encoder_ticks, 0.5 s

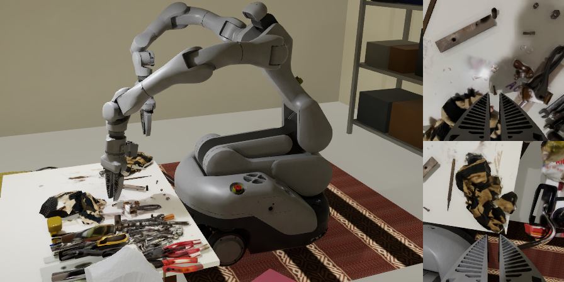R joints 69 -51 -138 -103 152 -53 -42, 429 -244 143, 0 0 -100, 25 -97 0, 21. L joints -45 19 137 -56 -12 -21 -47, 614 166 42, 12 -1 -99, -57 82 -8, 20. Base. Camera 670 1800 844, -24 -91 -34, -97 26 0
2831,1467,483,871,3773,1451,1570,21,1537,2260,3610,1414,1909,1804,1513,20,0,0,2048

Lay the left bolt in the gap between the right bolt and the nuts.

2831,1467,483,871,3773,1451,1570,23,1544,2258,3613,1387,1914,1835,1529,21,0,0,2048
